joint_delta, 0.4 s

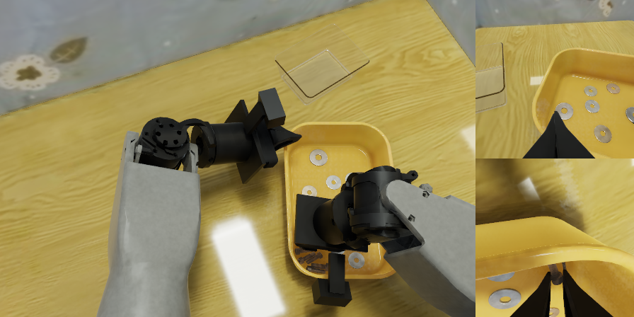R joints 17 -9 22 116 88 31 82, 346 -61 18, 18 16 -97, 55 80 23, 12. L joints 15 15 -34 -82 -3 2 73, 471 -108 75, -21 -89 -40, -97 24 -1, 0. Camera 263 109 662, 35 -20 -92, -50 -87 0

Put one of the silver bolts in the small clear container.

R513499482537468502506493 L498502495504492509497500
